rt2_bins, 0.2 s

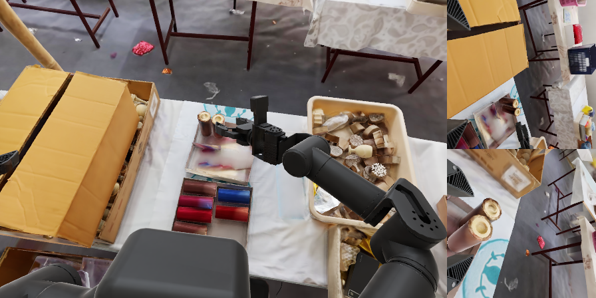R 579 30 155, 53 64 -55, 58 -75 -32, 78. L 266 435 446, 75 -32 -58, -39 -92 1, 108. Camera 99 -52 923, 44 9 -89, 20 -98 0

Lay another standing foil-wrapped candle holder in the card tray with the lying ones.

0 130 129 127 122 108 150 71 128 128 128 128 128 128 0
